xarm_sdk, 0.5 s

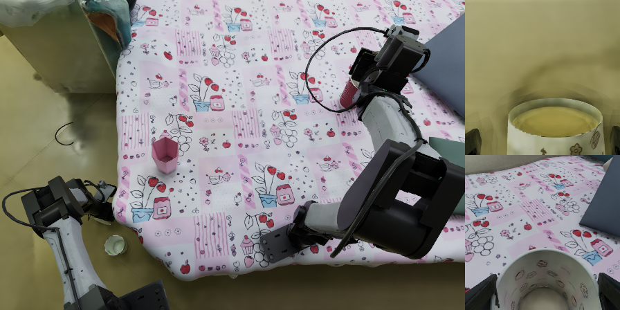R 293 -551 685, 58 -73 -36, -76 -65 8, 70. L 397 317 32, 10 -8 -99, -63 -78 0, 92. Camera 5 19 1161, 35 -23 -91, -39 -92 8
right.set_servo_cartesian([293.4, -551.5, 684.9, 167.1, -68.2, -37.5])
right.set_gripper_position(610)
left.set_servo_cartesian([397.1, 317.5, 31.9, 180.0, -7.6, -39.1])
left.set_gripper_position(792)

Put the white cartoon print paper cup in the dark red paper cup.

right.set_servo_cartesian([302.1, -566.5, 685.2, 165.3, -69.5, -34.8])
right.set_gripper_position(598)
left.set_servo_cartesian([394.2, 316.8, 31.9, 179.3, -7.1, -38.5])
left.set_gripper_position(800)
